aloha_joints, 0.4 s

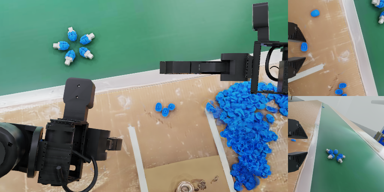R joints -11 -18 -14 -103 -95 83 -11, 449 -80 129, 35 87 -36, 29 -46 -84, 30. L joints -73 58 -92 -130 136 29 68, 330 89 52, 21 -15 -97, -34 -94 7, 33. Camera 151 31 768, 35 -7 -93, -19 -98 0
[-1.282, 1.010, -1.609, -2.275, 2.374, 0.508, 1.178, 0.31, -0.192, -0.314, -0.246, -1.796, -1.665, 1.457, -0.196, 0.27]

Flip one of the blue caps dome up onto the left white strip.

[-1.317, 0.908, -1.627, -2.138, 2.529, 0.553, 1.261, 0.31, -0.192, -0.314, -0.246, -1.796, -1.665, 1.457, -0.196, 0.28]
